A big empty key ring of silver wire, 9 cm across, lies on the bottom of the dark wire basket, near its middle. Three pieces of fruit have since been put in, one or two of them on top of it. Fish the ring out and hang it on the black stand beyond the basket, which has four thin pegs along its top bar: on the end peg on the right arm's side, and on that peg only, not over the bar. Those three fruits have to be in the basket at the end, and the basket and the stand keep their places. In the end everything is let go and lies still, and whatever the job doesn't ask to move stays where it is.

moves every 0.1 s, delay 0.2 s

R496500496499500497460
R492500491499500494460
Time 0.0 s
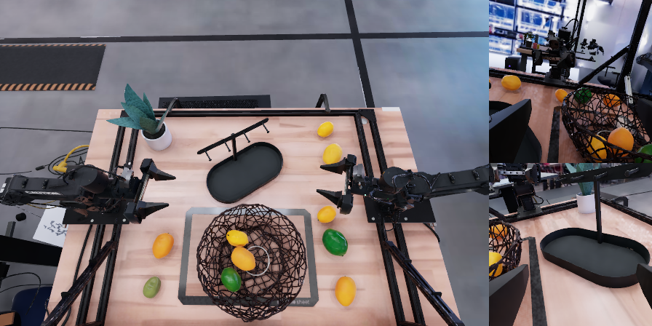C565 R552691323405518526529514595080 L447675309600495494493480402080

R492498491499500495460
R492500492499500494476
R491499491499500493488
R490498489499500492500
R491499489499500492500
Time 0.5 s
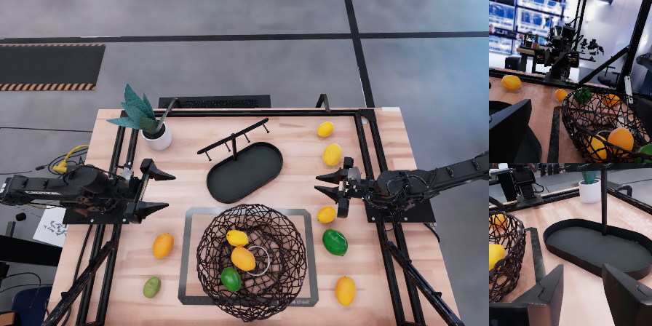C565 R548691319408529525530512595024 L447675309600495494493480402080

R491500489499500492500
R494500493499500496500
R494499493499500496500
R493500492499500493500
R491498489499499492500
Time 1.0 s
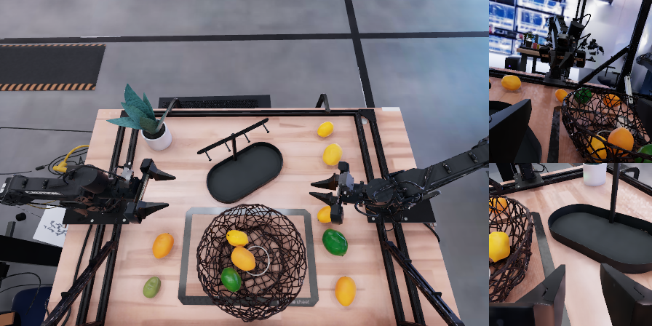C565 R545691315411539525531509595024 L447675309600495494493480402080

R491499489499500492500
R490498489498500493500
R493499493499500496500
R494500493499500495500
R493500490499499493500
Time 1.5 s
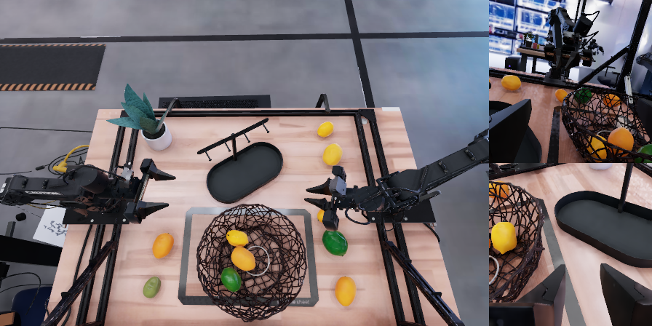C565 R541691310417551524532508595024 L447675309600495494493480402080

R491498489499500492500
R491499489499500492500
R490499489499500493500
R494499493499500495500
R494500493499499495500
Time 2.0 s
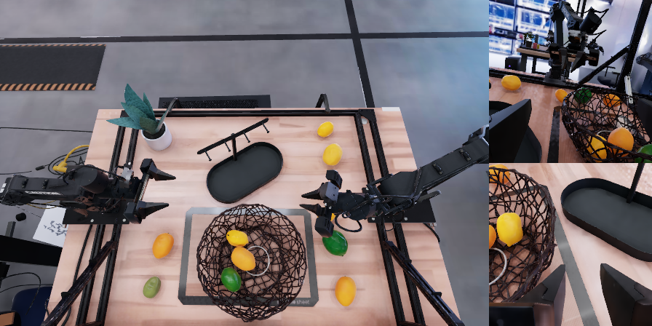C565 R537690305424561523532504595024 L447675309600495494493480402080

R492500491499499494500
R491499489499500492500
R491499488498500492500
R491499488498500492500
R494500493499500495500
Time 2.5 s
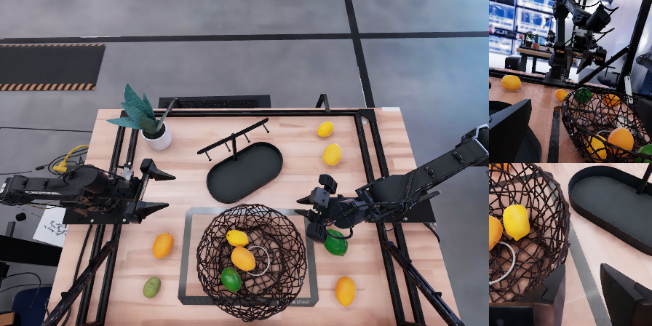C565 R533690300431570522532503595024 L447675309600495494493480402080

R494500493499500495500
R492501490499499494500
R491500489499500493500
R491500489499500492500
R491500489499500492500
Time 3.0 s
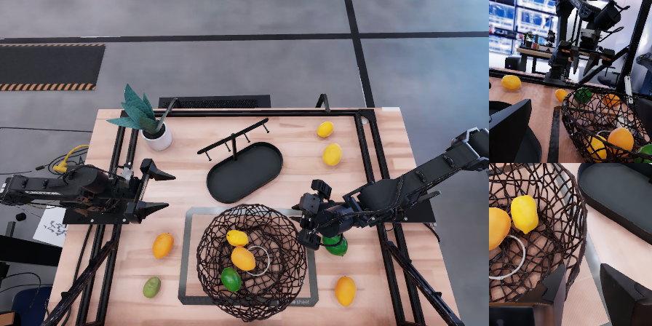C565 R529690295439577520532501595024 L447675309600495494493480402080

R494500493499500495500
R494502493499500495500
R492502491499500494500
R490502489498499493500
R490502489498499492500
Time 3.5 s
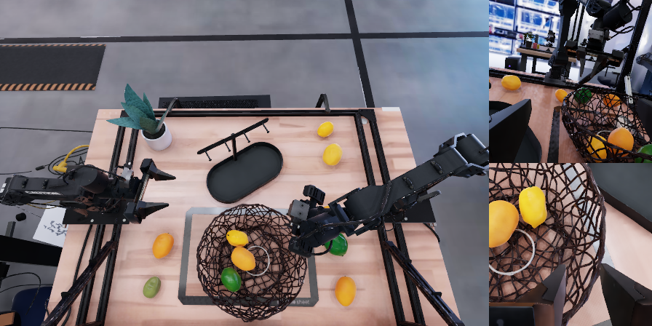C565 R525690291448583519533499595024 L447675309600495494493480402080

R491502488499500492500
R494501493500500495500
R494503494499500495500
R492505492499500494500
R491506489498499492500
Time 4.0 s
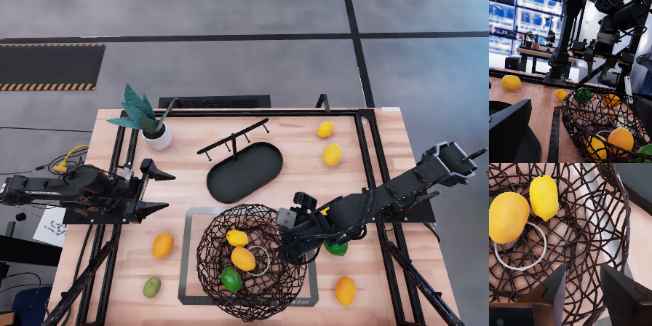C565 R522691286458589517532497595024 L447675309600495494493480402080

R492506490498499492500
R492506490499500492500
R494504494500500495500
R495506495499500495500
R495509495499500494500
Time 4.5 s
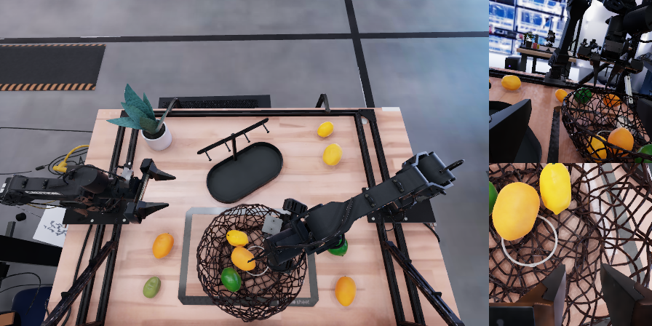C565 R518694282469594515531495595024 L447675309600495494493480402080

R494510494499500493500
R495509494499500494500
R495508496499500495500
R496508496499500495500
R497506497499500496500
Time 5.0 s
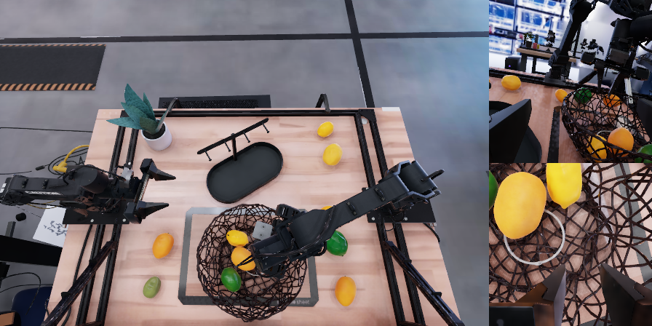C565 R515698279479597514531493595024 L447675309600495494493480402080

R498506498499500496500
R499506499499499496500
R499507500499500496500
R499506500
R499505500500500498500
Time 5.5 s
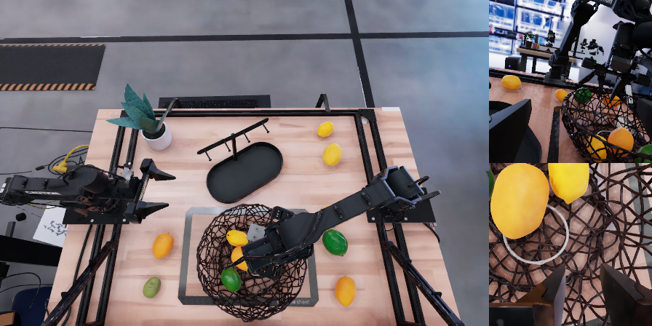C565 R514702278486598512530493595024 L447675309600495494493480402080

R499505500500499497500
R499505499499499497500
R499505500499500497500
R499505500
R499505500500500497500
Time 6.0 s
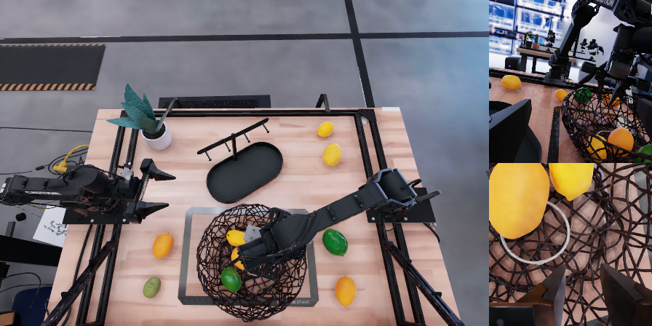C565 R514704278490599511530492595024 L447675309600495494493480402080

R500505500500500497500
R499505499499500497500
R500505500499500497500
R499505500
R500504500500500498500
